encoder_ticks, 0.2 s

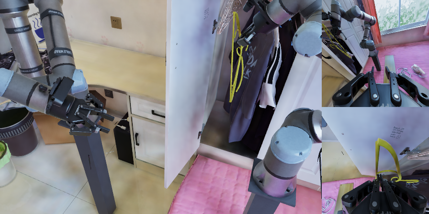R joints -15 -42 -121 -70 88 -12, 215 -183 541, 19 57 -80, 98 -12 14, 5. L joints -226 -78 -135 -14 144 -27, -246 89 442, 27 -86 -44, -95 -18 -24, 41. Camera -686 -273 974, 70 30 -65, 40 -92 0
1872,1565,672,1256,3053,1916,5,-526,1156,506,1885,3685,1738,41

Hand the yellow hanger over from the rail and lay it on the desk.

1870,1562,697,1227,3069,1932,0,-537,1157,536,1849,3694,1731,40
